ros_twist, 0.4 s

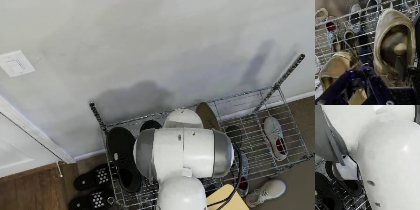R 287 -303 -127, -7 -8 -99, 57 81 -10, 40. Camera 132 -27 1256, 30 -19 -93, -54 -84 0

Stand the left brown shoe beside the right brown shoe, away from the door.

twist: {linear: {x: -0.021, y: 0.001, z: -0.131}, angular: {x: 0.00, y: 0.00, z: 0.00}}
gripper: {position: 0.039}
